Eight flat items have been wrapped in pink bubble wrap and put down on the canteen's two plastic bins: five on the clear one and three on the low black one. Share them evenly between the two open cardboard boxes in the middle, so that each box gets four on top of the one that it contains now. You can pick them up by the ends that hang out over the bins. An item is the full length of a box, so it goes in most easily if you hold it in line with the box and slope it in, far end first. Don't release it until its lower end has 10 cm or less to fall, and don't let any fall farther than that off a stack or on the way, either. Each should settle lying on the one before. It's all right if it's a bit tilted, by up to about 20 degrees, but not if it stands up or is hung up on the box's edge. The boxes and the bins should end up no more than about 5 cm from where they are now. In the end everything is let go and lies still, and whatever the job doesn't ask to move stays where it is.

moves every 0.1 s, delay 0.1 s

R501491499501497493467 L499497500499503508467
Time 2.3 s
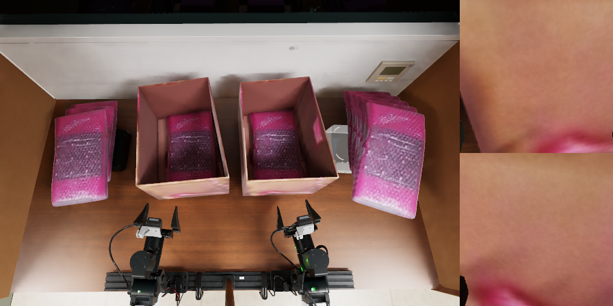C571 R551719280480508598597490520086 L443720279511510599599500489087

R502483499503493485467 L499494501498506516467
R518462500504495477485 L485491503496506527485
R530441501507496471500 L475483505496506535500
R540429500509498467500 L463479505498506540500
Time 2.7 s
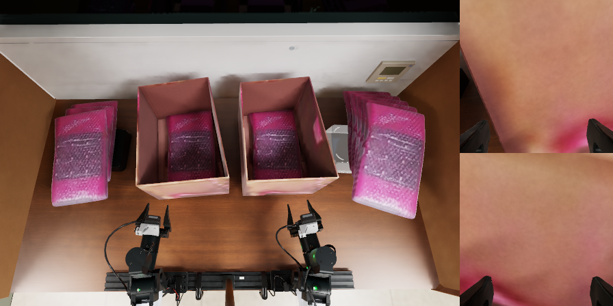C571 R561713281488513598595474515063 L434723281504520598598516493063

R541430498508496464500 L460481505500509543500
R543434496507495463500 L456486503501510545500
R545436494507494462500 L456490502500511546500
R549444489506494461500 L455493499500512547500
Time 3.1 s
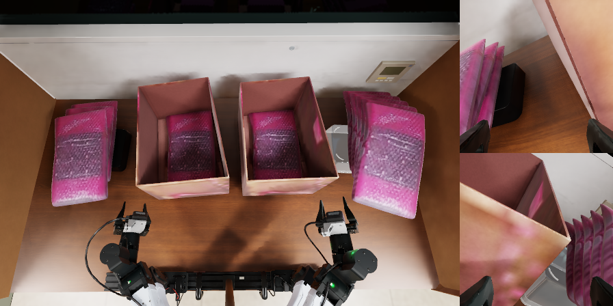C571 R585691279503513599580440505063 L412723281491522597582557495063

R552450485506495459500 L453495498500511547500
R552466478505497458500 L452499495500511546500
R551479473505499456500 L451502494500510545500
R541502472503503455500 L450505493499509544500
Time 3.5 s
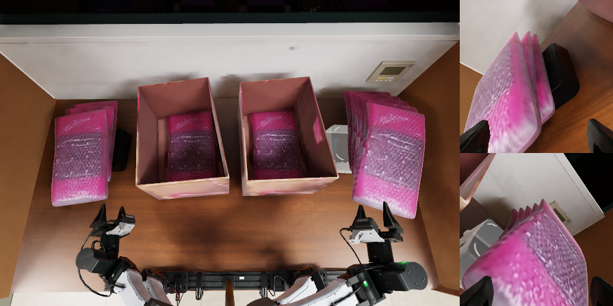C571 R608683270514507599549413499063 L392726279484517597551586494063

R533520473500506457500 L450508492499509543500
R521545481497508466500 L452510494499507539500
R516553489496510470500 L454511496499507536500
R507546497497507479500 L466510499499506526500
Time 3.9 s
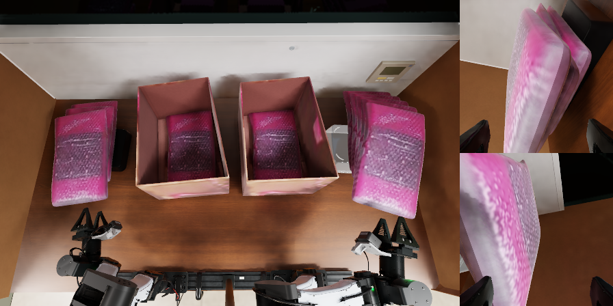C571 R614692265523501597510401498063 L377731276482511598520598493063

R505537500498506488500 L474507501500505519500
R504520501499505495500 L486501502500504513500
R504509500499504498500 L492499502500503508500
R504502501 L495496502500502505500
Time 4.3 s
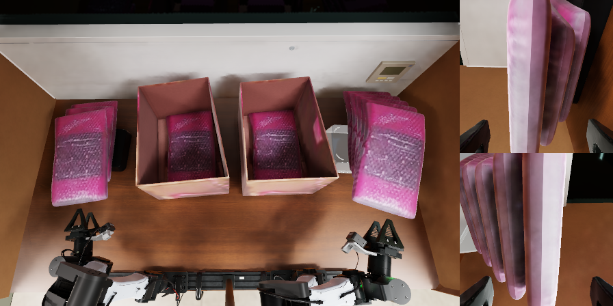C571 R615702264527501596501400500063 L372734276482509598506599492063

R503501501 L495496502501502504500
R502501501 L495496502501502504500
L495496502501502503500
L497498501
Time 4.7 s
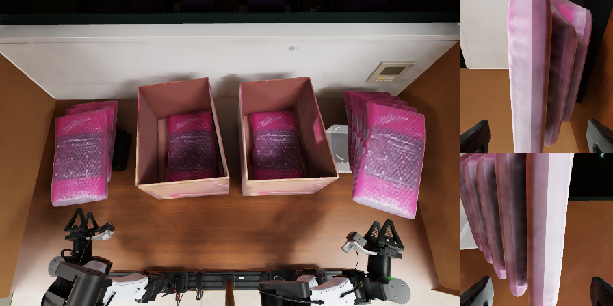C571 R615702264528501596500400500063 L371733277483508598504600492063

L498498500
hold
hold
hold
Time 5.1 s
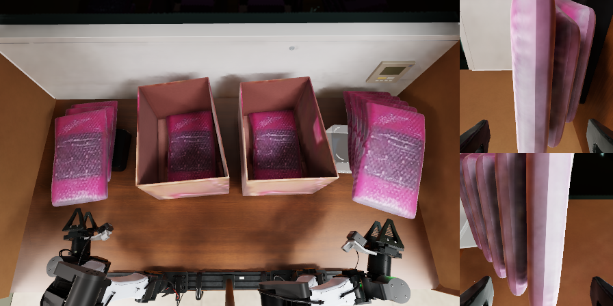C571 R616702264529501596500400500063 L370733277484508598503600493063

hold
R505497508500502501500 L494501509500498500500
R510494515500506501500 L488501518499495499500
R514491525500505499500 L486501530499495498500
R517488531501504497500 L487501538500496498500
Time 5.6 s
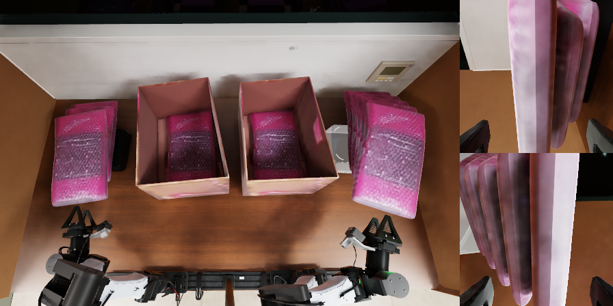C571 R615703270528502596503400501063 L368732281483507598500600492063

R518486531501503496500 L488502536500497497500
R516487527501503497500 L489502532500497496500
R513484519502502496500 L491500523500497497500
R510485514502501496500 L494502518500497496500
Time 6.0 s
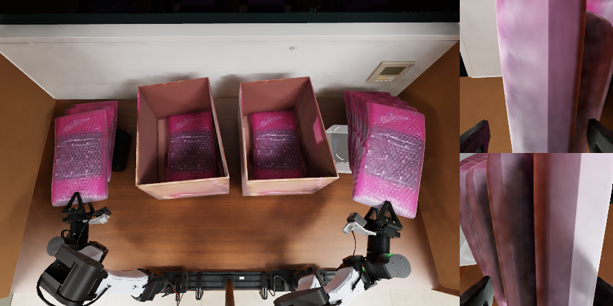C571 R619704279527504596505400502063 L366732293484507599499600493063

R508486508502501496500 L496504510499497495500
R506486504502501496500 L498504506499498495500
R505486502502501497460 L499503504499498496460
R505486502502501497460 L499503504499498496460
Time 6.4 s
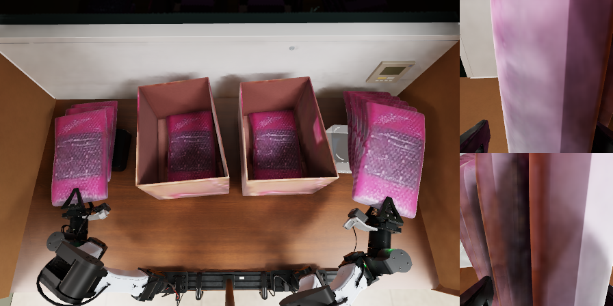C571 R620702281528502596502400501042 L365732294483507598500600492042

R504493501501501499460 L500502504500498497460
R503496501500501500468 L500501504500499497467
R503495501500501499469 L500501503500499497468
R503495500501501499469 L500501502500499498468
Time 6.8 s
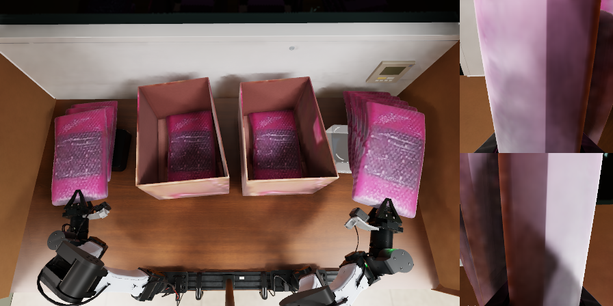C571 R620702281528502596502400502032 L365732295483508598501600492033

R503495500
R502488500 L500491500
R502479500 L500481500
R501461499 L500459499
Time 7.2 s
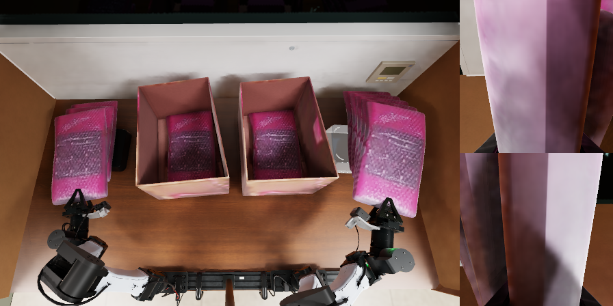C571 R621701282528503596504400502032 L365731295483509598503600491033

R500446498502500497490 L501442499
R499441498503500495490 L501436499503500504490
R497438498505500491490 L499433500505501508490
R495446497506499489490 L498442501506502512490
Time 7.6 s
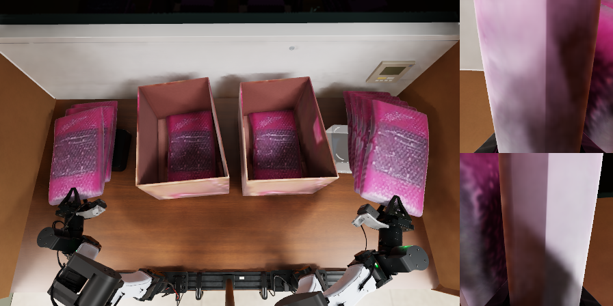C571 R623693282530509595512401506032 L365723295482516597515598486033

R492457497506498489490 L499453501506502513490
R491467498505497491490 L501465500505502512490
R491472498504497492490 L501470500504502510490
R491471498505497491490 L501470500505502511490
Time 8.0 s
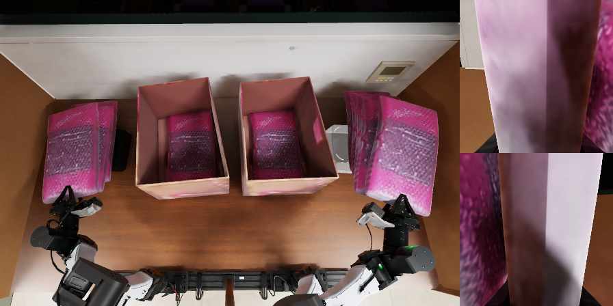C571 R623690282531508595510401505032 L365719295481515597513598487033

R491470498505497491490 L502469500505503511490
R491472498504497492490 L502470500505503511490
R493480498503498494490 L502478500503503508490
R496492499502498497490 L501489500502502505490
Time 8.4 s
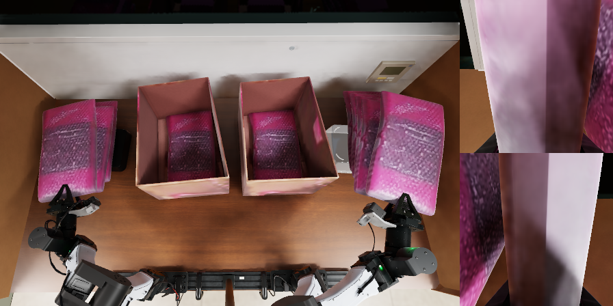C571 R621682282529502596502400501032 L365712295482509598505600492033

hold
R502506500 L499503499
R503507500499501503490 L499504499
R503506500499502503490 L499505500
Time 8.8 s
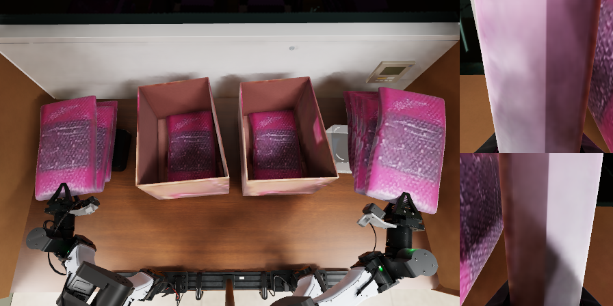C571 R620681282527500596500400500032 L366710296484508598502600493033

R503506500499502502490 L499505500
R503505500 L499504499
R502505500 L499505499
R502505500 L499505500
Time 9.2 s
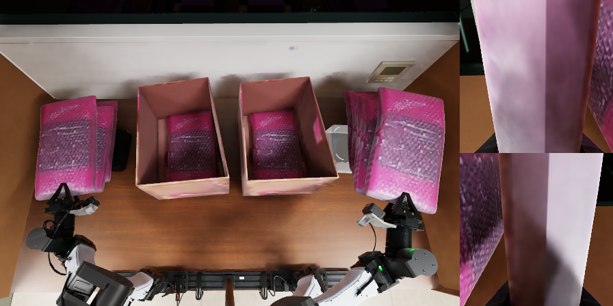C571 R620681282528501596501400501032 L366710296484508598502600493033

R502505500 L499505500
R502504500 L499505500
R501504500 L499505500
R501504500 L499504500
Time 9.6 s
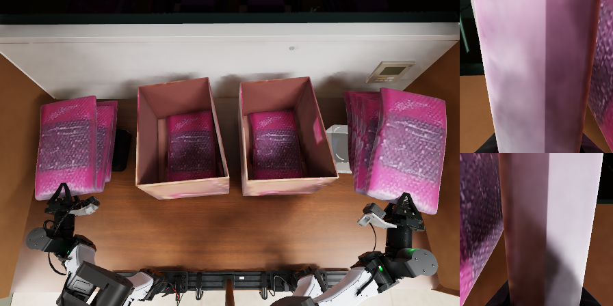C571 R621681282529501596501400501032 L366710296484508598502600493033

R500504500 L499503499
R500504500 L500502499
R500503500 L500502500
L500502500
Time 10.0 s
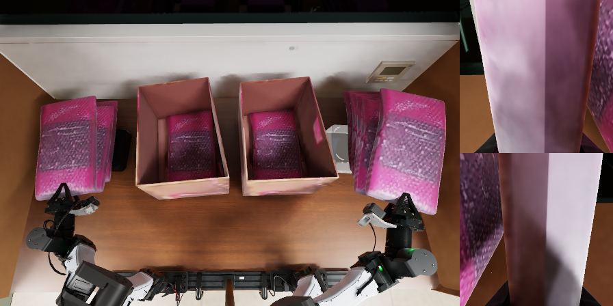C571 R621682282529501596501400501032 L366711296483508598502600492033

L500502500
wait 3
R493500502 L506493500499499499490
R487499503 L511485500
R472497505500498500490 L524464499500498501490
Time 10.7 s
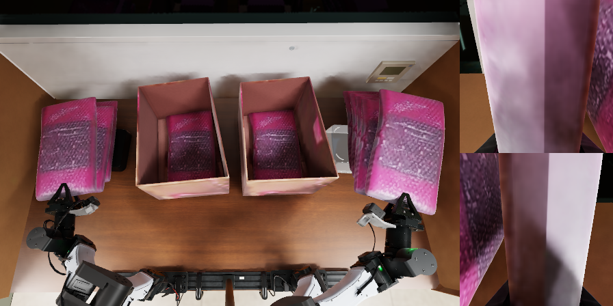C571 R621684282529503596504400502032 L365713295482512598508599489033

R457491507502497498490 L538441501503499504490
R445486509503495496490 L552430503504500506490
R440485510503495496490 L557432503504499505490
R442488510503496497490 L559442502504497503490
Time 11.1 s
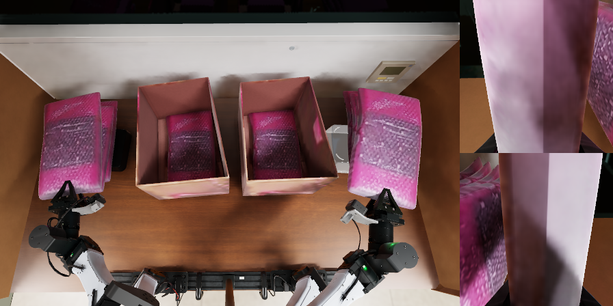C571 R600683287519504598504400504032 L384695296482513598506599488033

R446490509503498497490 L557446501504495503490
R449491508503500498490 L558454499505492504490
R451492508503500498490 L558460499505491504490
R451492508504501498490 L559467497506490504490
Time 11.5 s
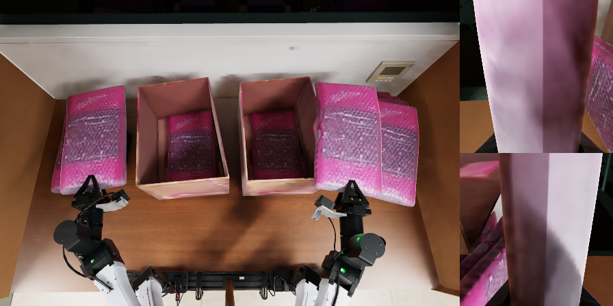C571 R577684293507504600502400504032 L409686297485513598503599487033

R452492508504501499490 L557477496506489502490
R451492508504500499490 L553483495505488501490
R451491509504499500490 L549491494504487499490
R457493510500498500490 L550497495502488498490
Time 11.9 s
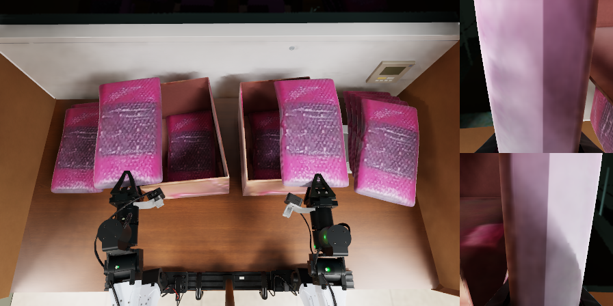C571 R557684297496504600500400504032 L434682298490509599499600490032

R463496511496498500490 L553497497503489497490
R479492511491500500490 L550498501499493495490
R490480511490501501490 L545499503495495492490
R497477512489502502490 L525497507488495491490
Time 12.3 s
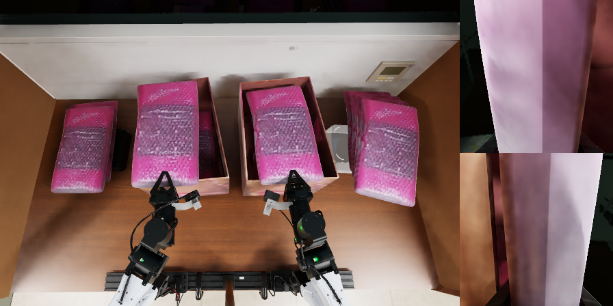C571 R546692301492523597495403522031 L458689298494518598496598482032

R497479514487501503490 L511485509487495489490
R498483520486501503490 L499480514486495487490
R496487525486500503490 L498482518484496487490
R497491533485500502490 L498490528482497488490
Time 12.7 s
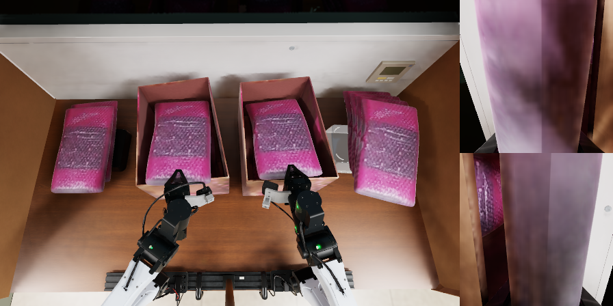C571 R546694306494546589494411546031 L461692301492544589497590456032

R497494537485500502490 L499496536480498489490
R497494539488500502490 L498498542483497490490
R497492538491501502490 L496498543485497492490
R498485530496501503490 L496493535491497494490
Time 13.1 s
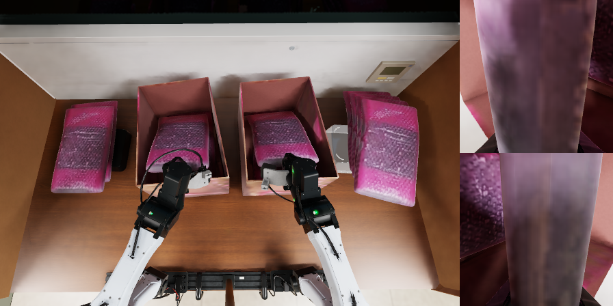C571 R546700318496567574493426567031 L459698315491570571504572430032

R498483524499501503490 L495490528495497496490
R499482514501500503490 L497488514499498497490
R499484509502500503490 L498489507
R499485506503500503531 L498490502502498499531
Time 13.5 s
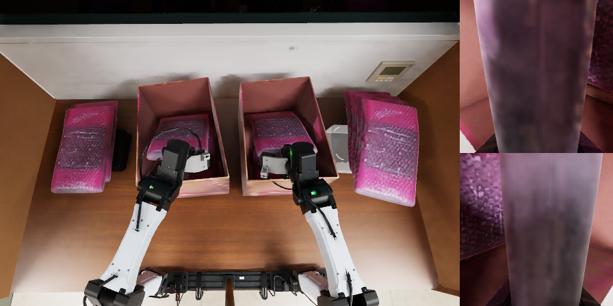C571 R546699321497569572494428569031 L458698320492573568506569428032

R499485505503500502531 L499490501502498499531
R499486505503500502525 L498491501502498499524
R499489503502500502500 L498492501
R500494502 L498495500
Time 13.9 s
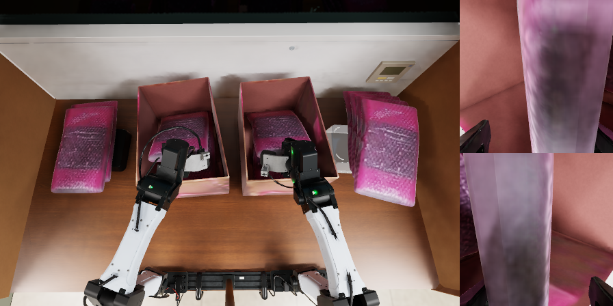C571 R546696323496567575494425566061 L459696321493571570507570429062

L498497499
L498500499
R499502500 L498499499
R500502500
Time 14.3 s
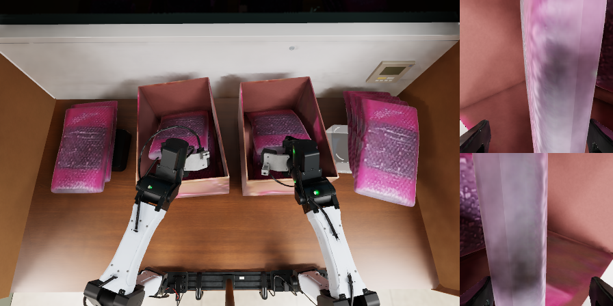C571 R546695323495566575495425566061 L458695321492571570508570429062

R500502500
hold
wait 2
R501496494 L500493492
R502491489 L501485485
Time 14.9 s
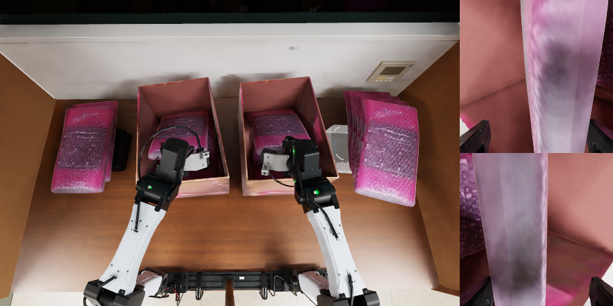C571 R546696322495567574495426567061 L458695320491572569508569428062

R504479476502501500500 L497471471503502501500
R507465466505501500500 L494456459507505501500
R515455455511501501500 L481457454513510501500
R523453451515501502500 L470467455517515502500
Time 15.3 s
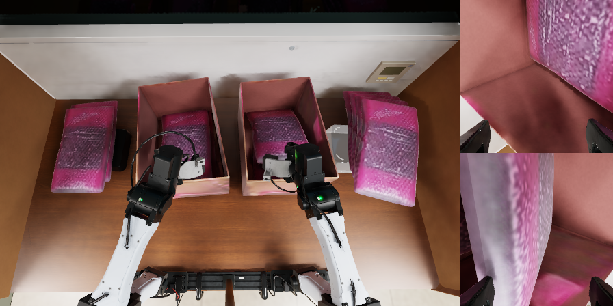C571 R547689314495566575496425566062 L454682310492566574508575434062

R533472450517501501500 L457491459517517503500
R539495452515500500500 L456509465515519504500
R540511458514499499500 L459521472514520504500
R537515462514497498500 L463525476513521503500
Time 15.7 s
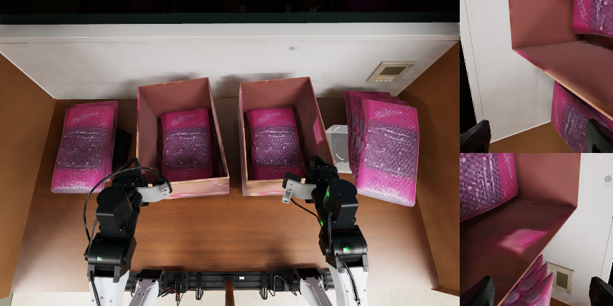C571 R563677298500545589503411545062 L430673297492541591506591459062

R535520467513496498500 L467531479512521502500
R533523471512496498500 L470532481512522500500
R531529475510495499500 L467542484512521499500
R530532478510494499500 L461549484512519497500
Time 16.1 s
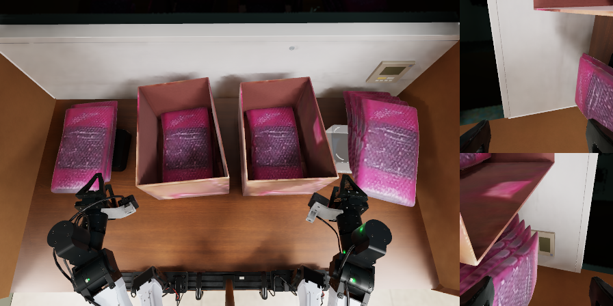C571 R583678285512524596503403524062 L404677289492519598498598481062

R532536480510495500500 L460561487509517495500
R535542482508496501500 L460570489507515493500
R536546484507497502500 L466574492505514492500
R536549487506497503500 L470576492504512491500
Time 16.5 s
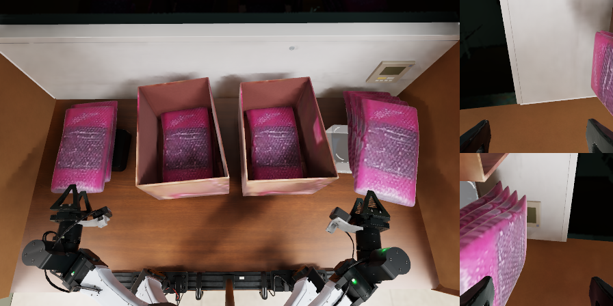C571 R602685279520509598497400509062 L383693287496507600493599492062

R533553490504498505500 L475579495503511490500
R530553491503498508500 L477582496502510488500
R526549493503499508500 L479587498500509486500
R524548494502500509500 L480588498500508485500
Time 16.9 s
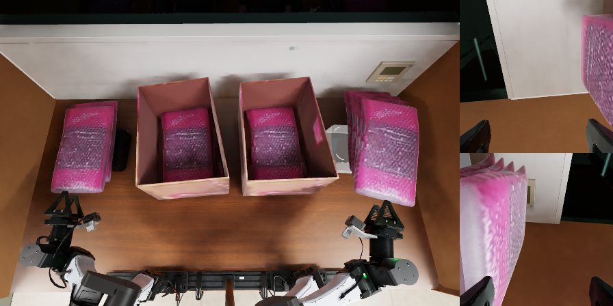C571 R616696276522502598495400503062 L368715287501502600493600498062

R519545495501500509500 L482580498500507488500
R515539495501500508500 L481570499501506490500
R509533496501500507500 L486551499501505493500
R504529496500500507500 L493541499500504493500
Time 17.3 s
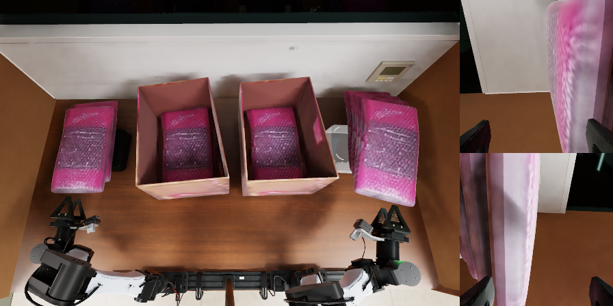C571 R624704274522499597496400500062 L359735287502500600497600500062

R498523497499500507500 L502525498499504494500
R495518498499500506500 L507516498499504495500
R493515498499500505500 L510511498499504496500
R494516498499500505500 L510512498499504495500
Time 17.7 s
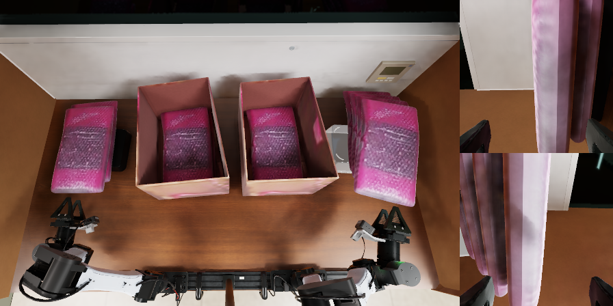C571 R624705274522499597497400500062 L357737288503500600497600500062

R494516498499500505500 L510512497499503495500
R494516498499500505500 L511512497499503495500
R495511499499501504500 L510510498499503496500
R497505499 L509508498499502497500
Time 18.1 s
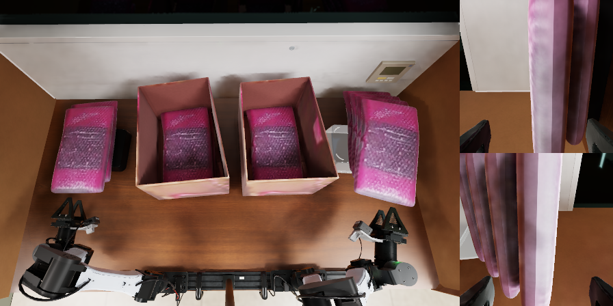C571 R623709274522501598501400500062 L358738287505500600499600500062

R499502499 L507506498499501497500
L505505499
L502503499
L500502500
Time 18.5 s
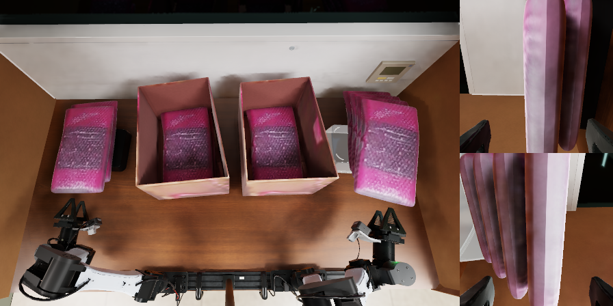C571 R623710274522501598502400501062 L360740287506501600501600499062

hold
hold
hold
hold
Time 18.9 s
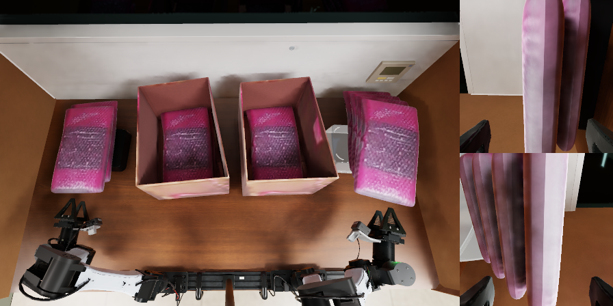C571 R622709274522501598501400500062 L360740287506501600502600499062

hold
R506499509500502500500 L494501510500496500500
R511498517500505500500 L489501520500492500500
R512497528500503500500 L487500532500490501500
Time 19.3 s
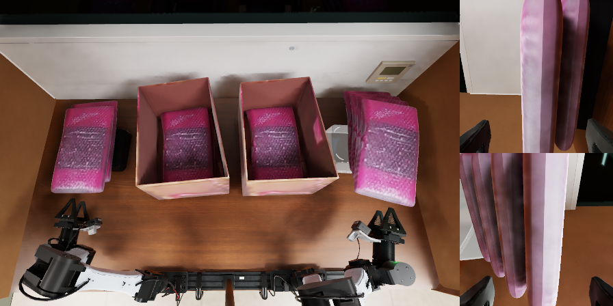C571 R623710276524501597502400501062 L359741289503502600503600498062

R514495536 L488497543501491502500
R514492536500501498500 L487495542501493502500
R512492532 L486494537501493502500
R510493524501501498500 L488493527501495501500
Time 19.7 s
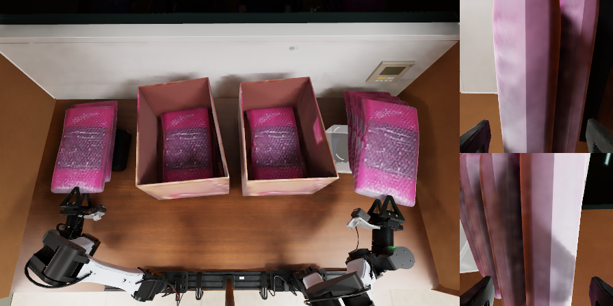C571 R625710285523502597503400501062 L359742300499503600503600497062

R508494519501500498500 L491493521502496502500
R507493513 L492493514502497502500
R506492510 L493493510502498501500
R505492508501499497460 L493490508502499502460
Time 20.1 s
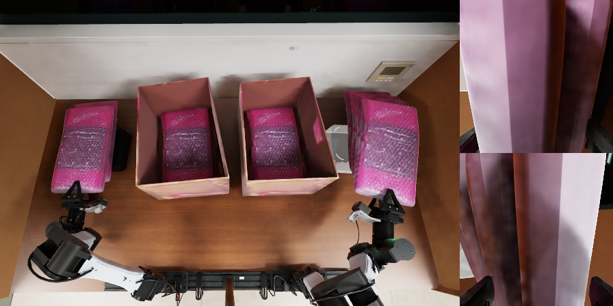C571 R626710288524503597504400502062 L359743304497503600503600497062

R504493507501499497460 L494490507502499502460
R503494507501499498460 L496495506501499500460
R502496506500499499469 L498498505501499499468
R502496506500499499470 L498497505501499499469
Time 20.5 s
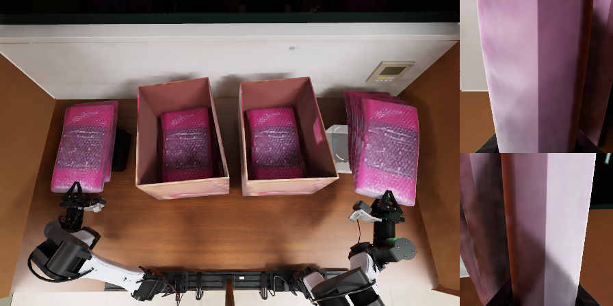C571 R626709289523502597503400501031 L358741304497502600501600498032

R502496504500499498470 L498497504501500499469
R501496502 L498498503
R500487501 L499488502
R500477501 L499478501
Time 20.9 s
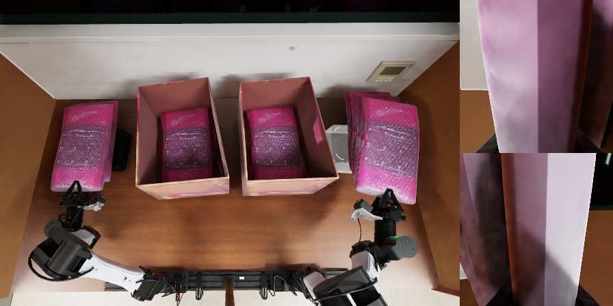C571 R627708290523503597504400503031 L357741305496502600502600498032

R499457499 L500457500
R497439498502500497490 L500436500
R497433498504500495490 L501429499503500505490
R497429498506500491490 L501425499505500510490
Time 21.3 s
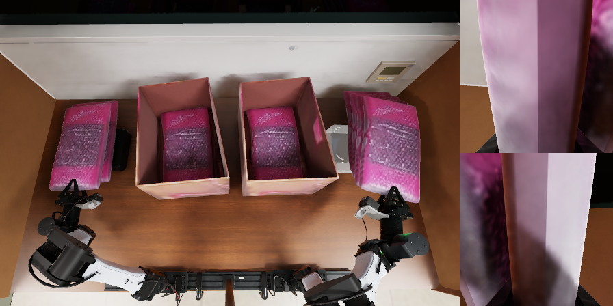C571 R628699291523509597510401507031 L356733306494507600513599493032

R496442498507500490490 L503437499506501513490
R495458497506500491490 L503451499506502513490
R494471497505499493490 L503462499505502512490
R494475497504499494490 L503466499504503511490
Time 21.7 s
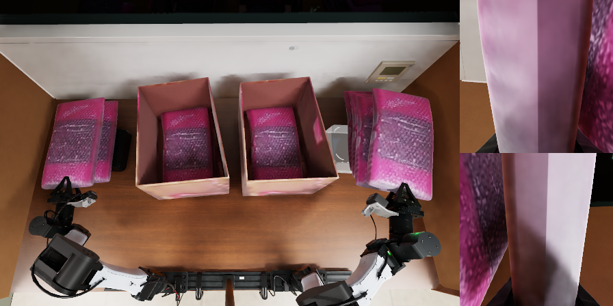C571 R629693291524507597507400505031 L356728306494506600512599494032

R494474497504499494490 L503465500505503511490
R495474497505499494490 L503463500505503513490
R495475498505499494490 L503464500505503512490
R496482498503499496490 L502470500505503511490
